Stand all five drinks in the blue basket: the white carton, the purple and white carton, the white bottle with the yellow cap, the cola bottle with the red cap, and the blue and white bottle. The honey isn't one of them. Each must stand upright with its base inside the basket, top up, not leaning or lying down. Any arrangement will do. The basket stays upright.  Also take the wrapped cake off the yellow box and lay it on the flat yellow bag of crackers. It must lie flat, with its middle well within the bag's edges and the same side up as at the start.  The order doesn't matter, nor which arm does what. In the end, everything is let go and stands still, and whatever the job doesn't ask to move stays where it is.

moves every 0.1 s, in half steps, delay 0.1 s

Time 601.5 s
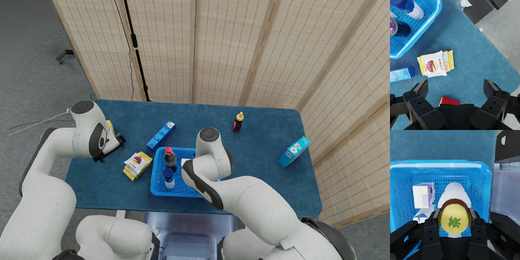C557 R514751353500600500495500400038e556636254 L414727362500600500426500432085e422644243

R500496500500500500524
R500482500500500500524
R500472498498500500517
R504450496498500500508
R506432498
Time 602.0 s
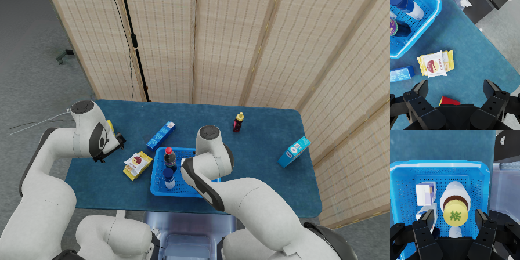C557 R514745353500600500495500400063e557638250 L414727362500600500426500432085e422644243

R516408497
R526400499
R540414500
R544434502
R540466500
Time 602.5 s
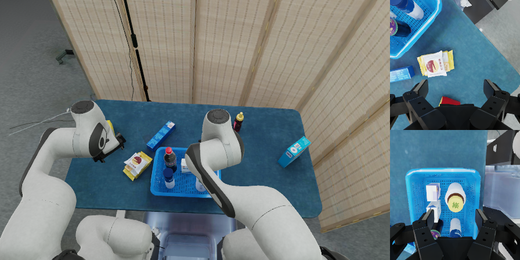C557 R521721353499600500495500400063e560641241 L414727362500600500426500432085e422644243

R532480500
R518496499
R508502502
R500506500
R500506500
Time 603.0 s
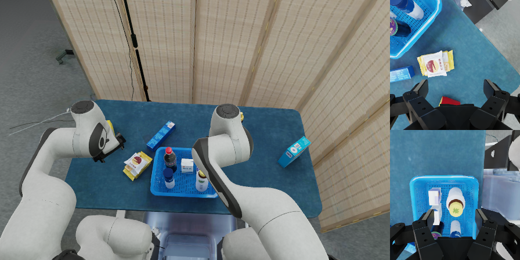C557 R525718353499600500495500400063e560642239 L414727362500600500426500432085e422644243

R500506500
R500506500
R502506500
R500504502
hold
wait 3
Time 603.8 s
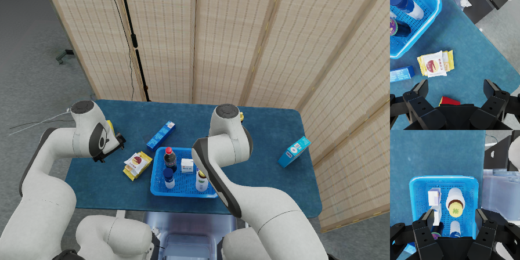C557 R525719353500600500495500400063e560642239 L414727362500600500426500432085e422644243

hold
hold
hold
hold
hold
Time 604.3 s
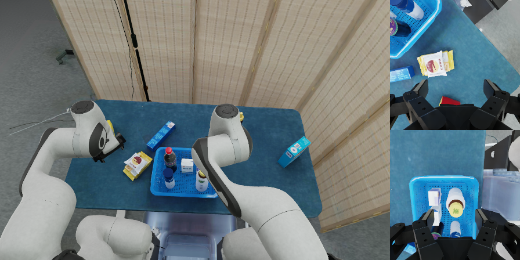C557 R525719354500600500495500400063e560641239 L414727362500600500426500432085e422644243

hold
hold
hold
hold
hold
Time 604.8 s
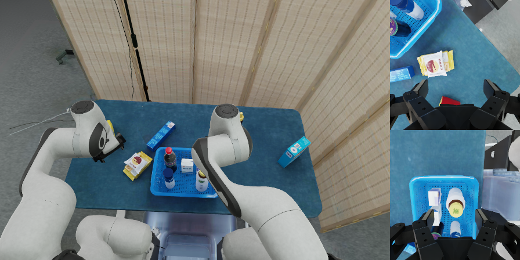C557 R525719354500600500495500400063e560641239 L414727362500600500426500432085e422644243

done
